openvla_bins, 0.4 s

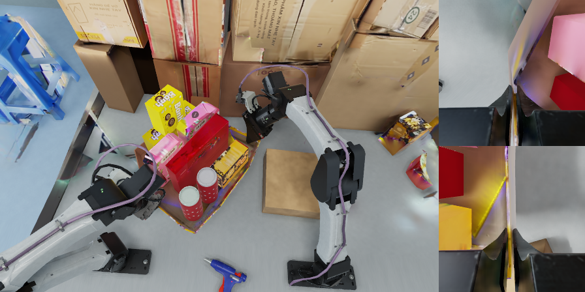R 101 -25 916, -61 35 71, 52 -50 69, 5. L -188 169 794, -2 9 100, 61 -79 8, 4. Camera 901, 3 -51 -86

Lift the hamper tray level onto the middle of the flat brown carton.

153 129 105 129 132 142 0 141 112 112 127 133 140 0
